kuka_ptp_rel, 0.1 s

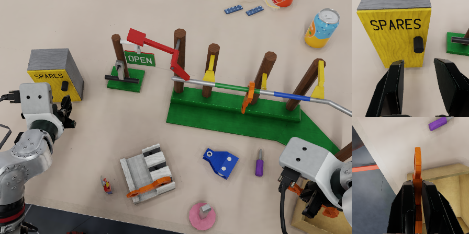R joints -101 -98 85 -14 34 48 78, 243 -245 146, 8 17 -98, 92 -40 1, 9. L joints -19 29 21 -32 -58 69 39, 344 254 106, 87 24 -42, 27 -96 0, 32. Camera 75 -59 662, 45 10 -89, 22 -97 0

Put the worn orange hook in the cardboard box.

R: PTP_REL {A1 1.13, A2 0.42, A3 0.64, A4 2.64, A5 0.15, A6 -1.42, A7 -0.91}
R: GRIP(0.0)
L: GRIP(32.2)
